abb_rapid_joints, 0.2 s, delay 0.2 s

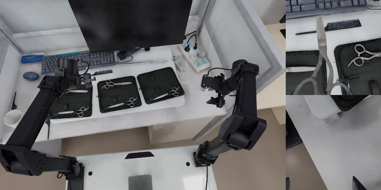R joints -26 88 79 -81 -21 -94, 264 -367 170, 12 32 -94, 92 -39 -1, 69. L joints -12 82 77 -48 -3 -11, 375 232 219, 55 -8 -83, -2 -100 8, 57. Camera -82 -22 917, 46 -3 -89, -9 -100 -1
T_ROB_R: MoveAbsJ [-26.0,88.2,78.6,-80.6,-20.6,-93.8], vmax, fine, tool0;
T_ROB_R: g_MoveTo 69.4;
T_ROB_L: MoveAbsJ [-12.3,82.0,76.6,-47.8,-2.5,-11.0], vmax, fine, tool0;
T_ROB_L: g_MoveTo 56.6;

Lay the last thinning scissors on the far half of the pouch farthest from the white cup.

T_ROB_R: g_MoveTo 69.6;
T_ROB_L: MoveAbsJ [-16.4,84.2,73.8,-38.6,2.1,-4.2], vmax, fine, tool0;
T_ROB_L: g_MoveTo 15.3;
